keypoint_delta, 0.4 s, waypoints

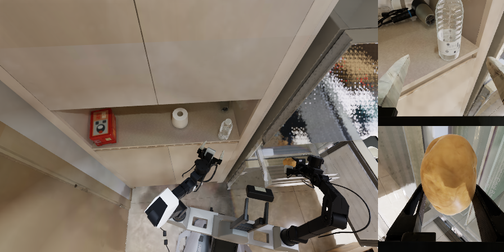R 647 1111 393, -4 76 65, -4 -65 76, 52. L 133 915 407, 46 15 88, 88 6 -47, 100. Camera 1311, 0 86 51, 100 0 0

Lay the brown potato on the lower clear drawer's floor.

R514533522506483517511539458 L469500531470486540443490498
